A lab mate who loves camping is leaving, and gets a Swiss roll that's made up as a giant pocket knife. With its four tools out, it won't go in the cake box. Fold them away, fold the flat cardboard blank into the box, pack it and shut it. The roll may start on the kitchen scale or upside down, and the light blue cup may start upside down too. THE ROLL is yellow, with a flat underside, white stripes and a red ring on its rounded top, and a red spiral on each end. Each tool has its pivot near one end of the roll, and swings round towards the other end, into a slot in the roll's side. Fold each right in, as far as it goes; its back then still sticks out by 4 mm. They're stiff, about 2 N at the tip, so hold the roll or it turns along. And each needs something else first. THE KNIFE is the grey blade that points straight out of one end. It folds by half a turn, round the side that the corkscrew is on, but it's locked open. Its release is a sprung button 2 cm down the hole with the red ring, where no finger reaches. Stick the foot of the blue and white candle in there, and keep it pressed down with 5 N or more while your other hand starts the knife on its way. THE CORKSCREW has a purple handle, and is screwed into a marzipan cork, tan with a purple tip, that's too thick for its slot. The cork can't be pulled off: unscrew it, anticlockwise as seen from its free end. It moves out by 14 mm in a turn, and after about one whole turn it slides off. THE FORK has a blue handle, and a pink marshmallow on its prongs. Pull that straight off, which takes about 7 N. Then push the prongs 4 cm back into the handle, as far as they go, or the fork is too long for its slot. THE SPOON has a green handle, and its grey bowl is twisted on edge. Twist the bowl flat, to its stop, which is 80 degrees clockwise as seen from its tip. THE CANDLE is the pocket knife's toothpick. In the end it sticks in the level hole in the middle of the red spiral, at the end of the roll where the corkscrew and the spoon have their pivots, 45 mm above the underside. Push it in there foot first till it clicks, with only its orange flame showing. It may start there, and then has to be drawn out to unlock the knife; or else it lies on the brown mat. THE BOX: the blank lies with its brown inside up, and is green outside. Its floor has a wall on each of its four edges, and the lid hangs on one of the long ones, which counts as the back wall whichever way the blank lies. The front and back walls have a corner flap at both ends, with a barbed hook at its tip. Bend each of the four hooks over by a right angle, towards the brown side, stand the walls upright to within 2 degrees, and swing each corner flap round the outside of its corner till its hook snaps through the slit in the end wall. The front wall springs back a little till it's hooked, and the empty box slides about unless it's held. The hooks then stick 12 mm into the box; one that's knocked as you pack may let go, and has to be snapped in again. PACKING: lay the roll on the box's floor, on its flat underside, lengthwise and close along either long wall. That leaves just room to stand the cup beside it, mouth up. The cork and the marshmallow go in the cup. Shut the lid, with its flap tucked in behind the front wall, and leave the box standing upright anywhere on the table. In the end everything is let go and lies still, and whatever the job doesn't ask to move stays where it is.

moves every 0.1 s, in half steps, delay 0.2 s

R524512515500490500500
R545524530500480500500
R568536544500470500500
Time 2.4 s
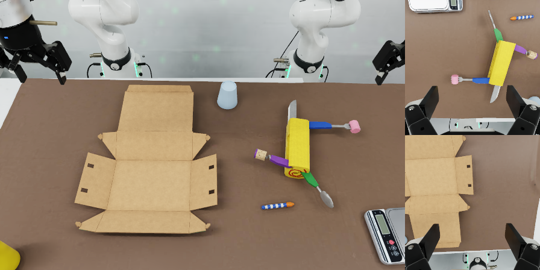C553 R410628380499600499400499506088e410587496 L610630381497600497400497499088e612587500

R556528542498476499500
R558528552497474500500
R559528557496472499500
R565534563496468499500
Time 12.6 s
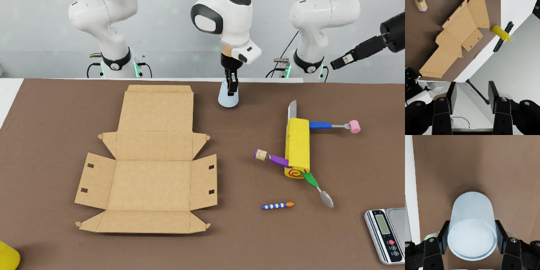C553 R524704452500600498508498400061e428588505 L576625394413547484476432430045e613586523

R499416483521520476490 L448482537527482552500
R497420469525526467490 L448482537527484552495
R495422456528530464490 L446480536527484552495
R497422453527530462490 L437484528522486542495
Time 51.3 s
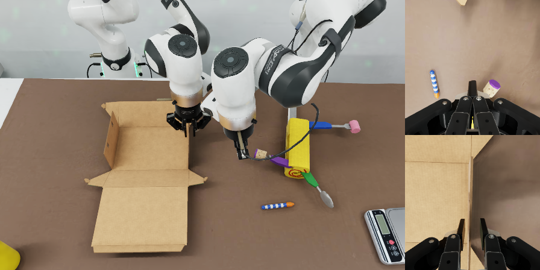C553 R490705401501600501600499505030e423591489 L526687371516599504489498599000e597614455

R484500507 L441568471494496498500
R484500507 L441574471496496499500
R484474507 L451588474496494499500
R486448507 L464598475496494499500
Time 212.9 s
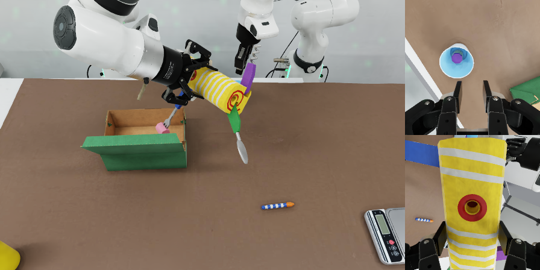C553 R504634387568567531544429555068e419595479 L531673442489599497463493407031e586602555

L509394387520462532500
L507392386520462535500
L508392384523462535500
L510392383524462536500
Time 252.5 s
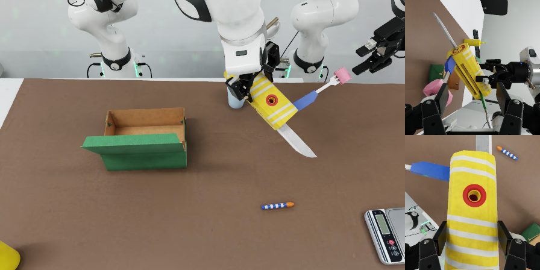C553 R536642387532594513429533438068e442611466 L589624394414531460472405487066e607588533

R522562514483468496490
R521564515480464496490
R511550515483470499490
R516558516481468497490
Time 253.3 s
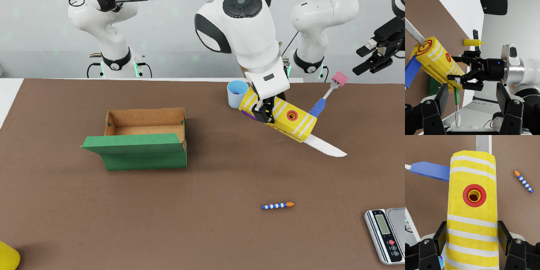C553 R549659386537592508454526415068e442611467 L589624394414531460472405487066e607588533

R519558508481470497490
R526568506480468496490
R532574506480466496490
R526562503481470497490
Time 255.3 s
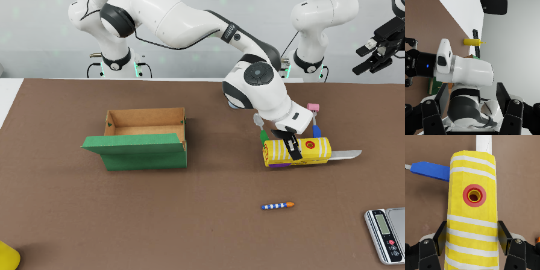C553 R572705386546589499508495400068e451625460 L589624394414530460472405487066e607588533

R486534507497496503490
R486536507497496503490
R486538507497496503490
R486540504496496502490
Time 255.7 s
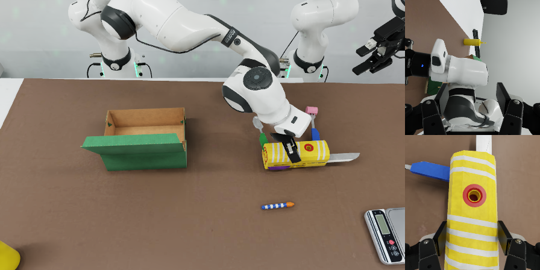C553 R573708386546589499508494401068e451627460 L589624394414530460472405487066e607588533

R485532506495496503490 L500500500463514482500
R485524506495496503490 L500500500426528464500
R484518507496496505490 L500500500395538451500
R484518507496496505490 L498502499382542445500
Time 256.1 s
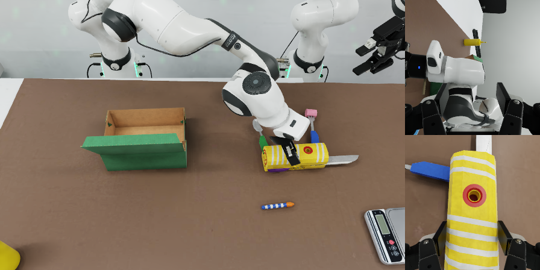C553 R573711386547588499508494401068e451628459 L589624394414530460468405497066e607588533

R484518507496496505520 L498502499377544441500
R484518507496496505520 L498504499376544440500
R484518507496496505520 L500504497376544440500
R482520509496496505515 L501506496374542439500
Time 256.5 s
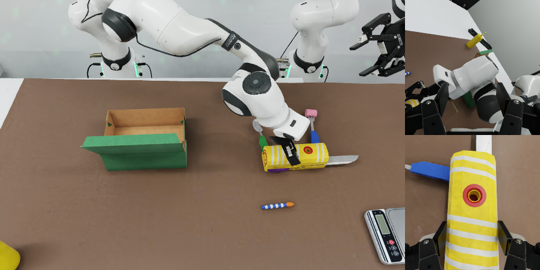C553 R573711386547588499508494401070e451628459 L589624394413529461452434558066e609588533

R473504511498496506500 L501506496374542439500
R464484509498498506500 L502508494375540437500
R454464508 L494538492420530440500
R445452509 L488568490464518444500
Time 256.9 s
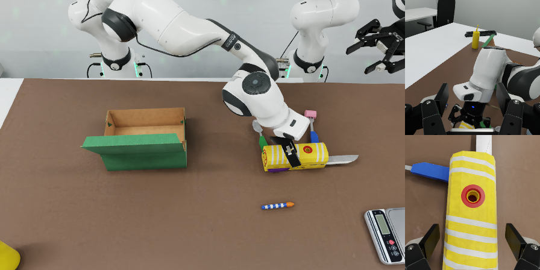C553 R573712386547588498509493401088e451627459 L589623395412528461460500592066e610588533

R448466512500498506500 L488560490492506460500
R455454517503498505500 L485560487504502464507
R465442520506498505500 L486564486510500464507
R472432521506496505500 L489566485511498462507
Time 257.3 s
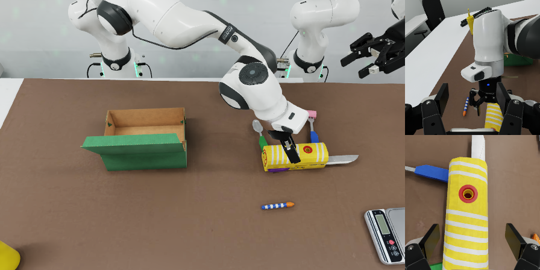C553 R570704384547588495509490401088e449623461 L587630394416540463474529592066e610588533

R475450521523528504481 L486576483516496459500
R480472517538562501481 L484586481520496454500
R484494516537558500481 L490564484516494466500
R487510512543568499500 L490566481517494464505
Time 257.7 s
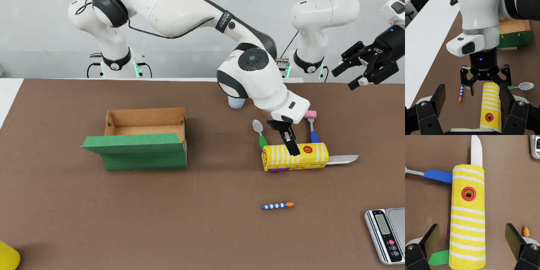C553 R568695385546589495503493400080e447619463 L584641394424556467481529594073e609588532

R488514514550580500500 L493574481518494460505
R488510514541564501500 L499560483516492466505
R490504515544572500500 L494566479515492463500
R491498514548582499500 L495574481516492459500
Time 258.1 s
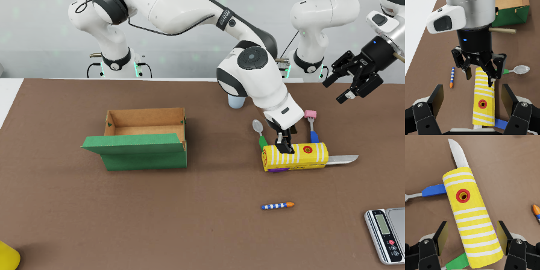C553 R567695385546589496469512406069e448618464 L581651393435571473487524596077e607587528

R491498514540566499500 L500558482513492466500
R490498512543572499500 L495564481514494465505
R493498512549582497500 L495572478516494459505
R491500511541564498500 L501556480513492466505
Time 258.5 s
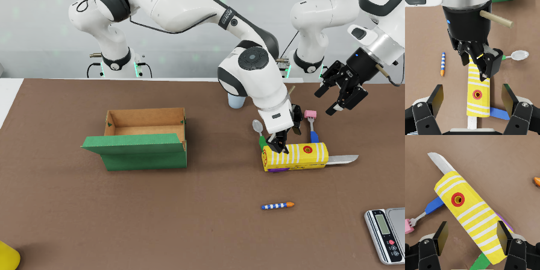C553 R567695386546589496438528426069e449617466 L579661392448583479490519598078e606587524

R463490519527548505500 L495552478512492471500
R436480527518536510500 L498550477510494472500
R411472535516536516500 L500554479511494468500
R415476539511528515500 L500542479508494475500
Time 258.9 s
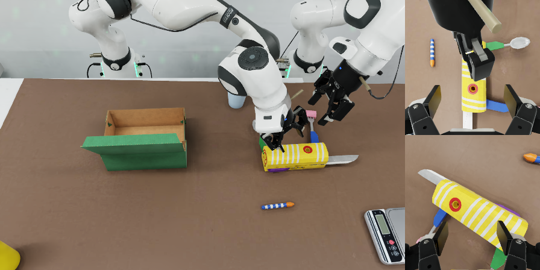C553 R566695386545589495420538453069e450616467 L577670392462591486493513599083e605587519

R404474542510526516500 L495544478508492475500
R396478546510528519500 L497548479508492472500
R386480545510532522500 L497554479509494468500
R403486538509526518500 L494542479505494475500
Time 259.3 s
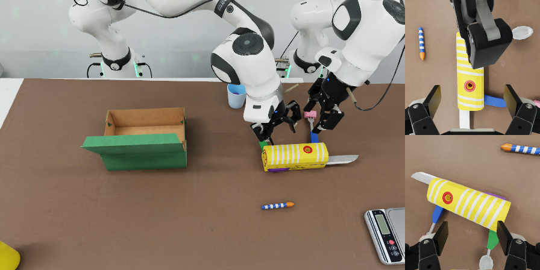C553 R558690388540592493413535466069e446609472 L576678391474596491494507600083e604586513

R400484538507526519500 L491544477507494477505
R394484539506528521500 L494550476508494475505
R390484541508530522500 L495554478508494472505
R404486537506526518500 L492546478507494480500
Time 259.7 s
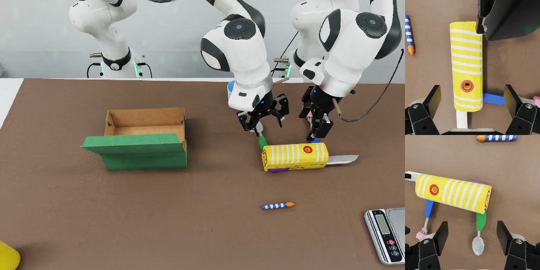C553 R547685391532594492407530478069e442602479 L575685391487599496495503600085e604587506

R427492530504518514500 L493546481504494485500
R451502524502510510500 L497542482501496490500
R465510520504506508500 L502538486499496492500
R472512515502504507500 L499528486498496493500
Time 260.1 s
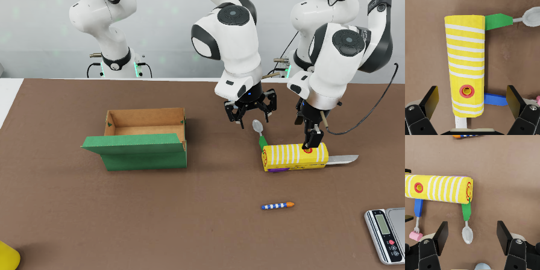C553 R538682394526596490404524488069e438598483 L573693389497600501495499600088e606588498

R474512512503504505500 L499524486497494495500
R475510511503504505500 L499520486495494496500
R475508511503504505500 L499518486494494498500
R477508512503504505500 L499520489494496498500
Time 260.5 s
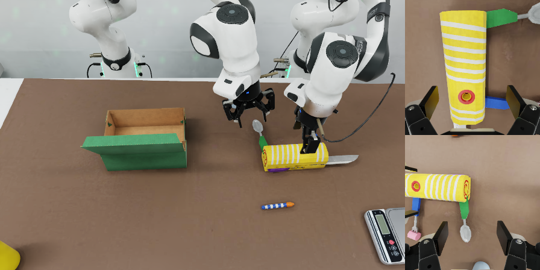C553 R537682395525596490404524488069e437597484 L574698389499600503495497600088e606589494

R477508512503504505500 L501520490493496496500
R477508512503504505500 L502522491493496496500
R477508512503504505500 L501520493494494495500
R477508512503504505500 L500514494495494496500
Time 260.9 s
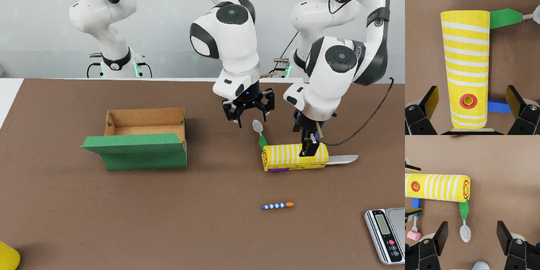C553 R536682395525596490404524488069e437597484 L573701388498600503495497600088e607589493

R480506512502504504500 L500508494495494496500
R485502508 L500504494494496498500
R491498508 L501500493493496496500
R493498505 L501500493493496496500
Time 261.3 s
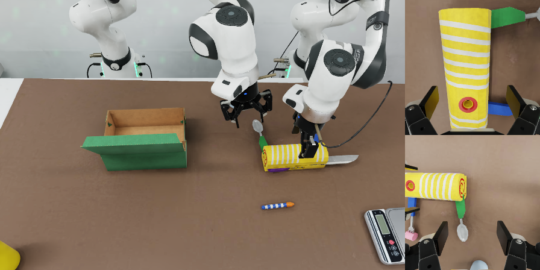C553 R535684395523597491403522490069e437597485 L574703389498600503495496600088e607590492

R497498503 L501500493493496496500
L500500494493496496500
L500500494494496498500
L501502496494496498500
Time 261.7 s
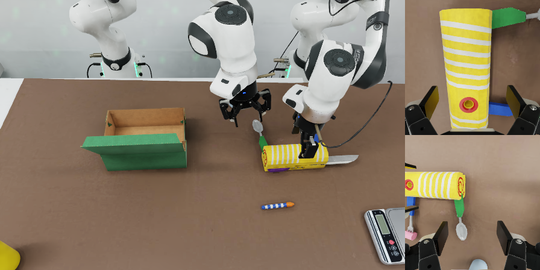C553 R534683396523597491403522490069e437596485 L573703388498600503495497600088e607590491

L501502496494496498500
L501502496494496498500
L501502496494496498500
L501502496494496498500
L503500497495496496500
L503500500495496496500
L503498500
L506496500
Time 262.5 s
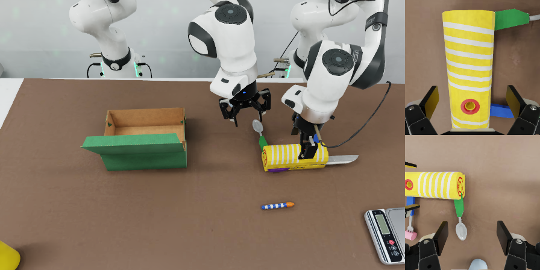C553 R534683396522597491403522490069e437596485 L573703388499600501493499600088e607590492

L506496500
L507496501
L507496501
L507496501
L506496500
L506496500
L504496501
L504496501
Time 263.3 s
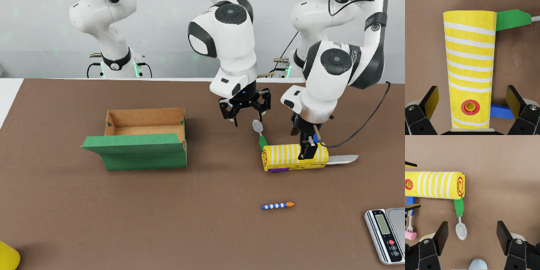C553 R534683396522597491403521490069e437596485 L573704388499600501493499600088e607590492

L504496501
R500500500500500500460 L507510501
R500500500500500500460 L509524502
R500500500500500500460 L512536502
R500500500500500500460 L510546503500502500500
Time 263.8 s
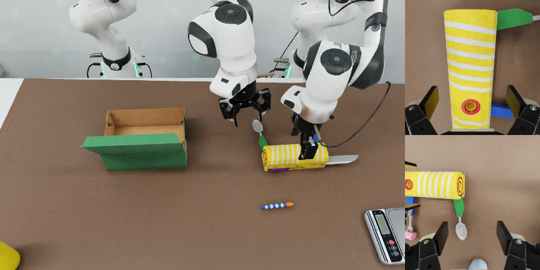C553 R534683396522597491403521490061e437596485 L573704387499600500493500600088e607590491

R504522501500500500464 L508550499
R512544502500500500472 L507552498
R516564503500500500485 L505538497
R524578499 L502524494
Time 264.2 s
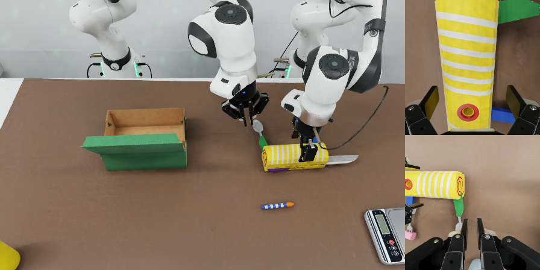C553 R534684397522597491403521490008e437596485 L575710388500600499493501600088e608590490

R528586495 L502512494
R531588492 L502504494
R531588492 L502502494500500500460
R532584493 L502502494500500500460
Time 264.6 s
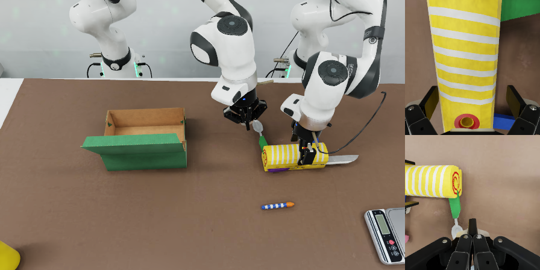C553 R535693398521597492403521490000e438598484 L575713389500600500494500600088e608591488

R532582493 L502502494500500500460
R532580493 L501502498503498500460
R528574492 L503504500503498500460
R526570491 L503504500503498500460
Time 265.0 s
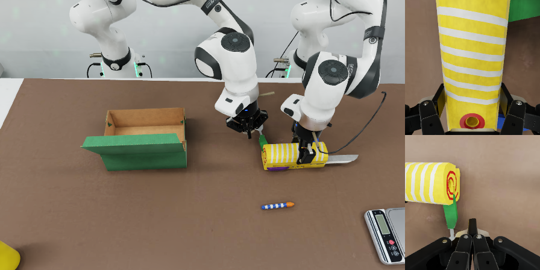C553 R537705399521597492403520490000e442601481 L575713388500600499494501600069e608591488

R523564491 L502512504506498500460
R522558490 L502522507507498501490
R528542492 L502522507507498501490
R534528494 L502522507507498501490
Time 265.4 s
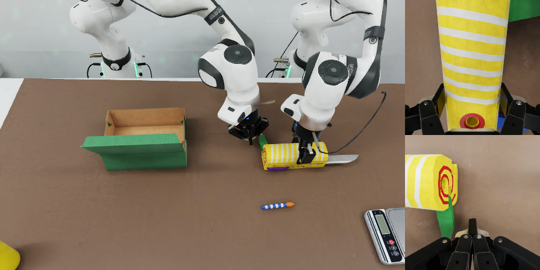C553 R539714399521597492403520490000e445604478 L575713388500600499494501600069e608591488

R541516495 L502522507507500501490
R546510495498502496500 L502522507507500501490
R553508493496502492500 L502522507507500501490
R558510494496502489500 L502522507507500501490
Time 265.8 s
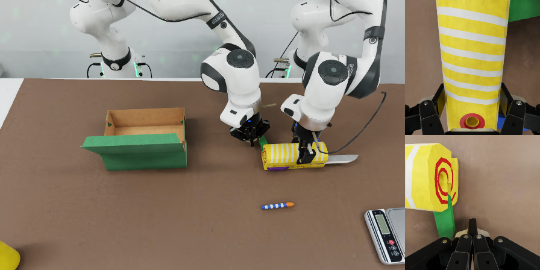C553 R542718401521597492403520490000e447606477 L575713388500600499494501600069e608591488

R560512493494500485500 L502522507507500501490
R565512494493500481500 L502522507507500501490
R575512495490500478500 L502522507507500501490
R580510494489500475500 L502522507507500501490
